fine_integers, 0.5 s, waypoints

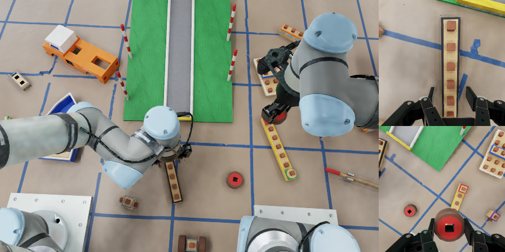R 329 -267 223, 0 0 -100, 60 -80 0, 52. L 241 22 25, 0 0 -100, 27 -96 0, 59. Camera -4 -44 900, 39 1 -92, 5 -100 1
32881,-26731,22326,29738,10011,11,5189,24144,2162,2526,-31073,-4333,18,5935

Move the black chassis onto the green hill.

32896,-26738,22325,29734,10007,14,1210,24224,2222,1455,-31072,-4343,17,5965
